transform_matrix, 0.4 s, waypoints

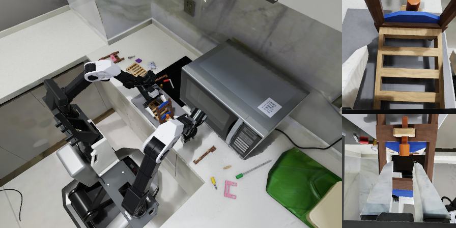R 385 -137 106, 13 77 -62, -98 18 1, 26. L 392 -25 61, 0 -89 -46, -100 0 -1, 96. Camera 37 -514 989, 35 39 -85, 74 -67 0
right matrix: -0.118 -0.984 0.130 0.385 -0.608 0.175 0.775 -0.137 -0.785 0.012 -0.619 0.106; gripper: 0.026
left matrix: -0.007 -1.000 0.002 0.392 -0.463 0.001 -0.886 -0.025 0.886 -0.007 -0.463 0.061; gripper: 0.096

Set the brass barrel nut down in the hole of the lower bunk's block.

right matrix: -0.119 -0.984 0.130 0.385 -0.608 0.175 0.775 -0.137 -0.785 0.013 -0.619 0.107; gripper: 0.027
left matrix: -0.006 -1.000 0.001 0.392 -0.465 0.002 -0.885 -0.010 0.885 -0.005 -0.465 0.078
